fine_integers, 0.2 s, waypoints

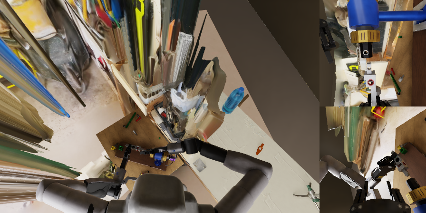R 292 98 189, -10 92 -38, 38 -32 -87, 44. L 344 197 89, 98 -21 -6, -5 4 -100, 11. Camera 37 12 1202, 47 2 -88, 5 -100 1
29168,9845,18933,-19130,-4488,-1652,4395,34413,19673,8948,-11103,14243,-13152,1097

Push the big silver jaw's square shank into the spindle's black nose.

29192,9810,18910,-19141,-4483,-1815,4428,34055,18854,9148,-11604,14815,-12945,0
